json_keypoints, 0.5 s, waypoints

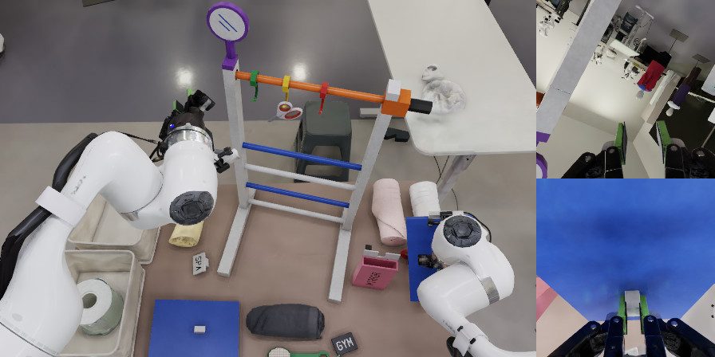R 402 -478 183, 16 -26 -95, -10 -96 25, 17. L 639 165 578, 95 16 -28, -30 77 -56, 38. Camera 3 -10 1233, 55 0 -84, -1 -100 0
{"right": {"points": [382.4, -446.0, 297.1, 403.9, -459.8, 178.4, 400.1, -495.4, 187.6]}, "left": {"points": [525.8, 145.8, 612.2, 630.7, 187.0, 561.9, 647.8, 142.5, 594.3]}}

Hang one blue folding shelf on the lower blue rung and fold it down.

{"right": {"points": [394.0, -412.2, 321.2, 446.2, -445.7, 218.0, 442.5, -464.4, 224.1]}, "left": {"points": [538.1, 159.0, 583.3, 628.8, 206.9, 514.8, 656.7, 174.4, 553.0]}}
